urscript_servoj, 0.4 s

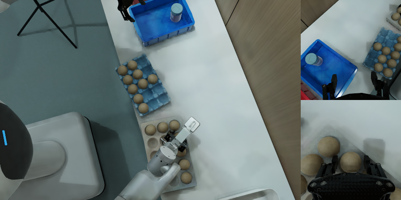R joints 70 24 -92 -55 80 42 1, 613 -102 48, 41 28 -87, 57 -82 0, 50. L joints -59 54 40 -64 -17 42 -70, 582 363 262, 46 -45 -77, -71 -71 0, 71. Camera 470 -191 1230, 7 22 -97, 96 -29 0
servoj([1.2290, 0.4104, -1.6049, -0.9655, 1.3971, 0.7413, 0.0191]) # right
rq_move(77) # right
servoj([-1.0274, 0.9457, 0.6954, -1.1100, -0.2971, 0.7269, -1.2202]) # left
rq_move(0) # left

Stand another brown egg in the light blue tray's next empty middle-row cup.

servoj([1.2259, 0.4126, -1.6063, -0.9725, 1.3913, 0.7326, 0.0195]) # right
rq_move(135) # right
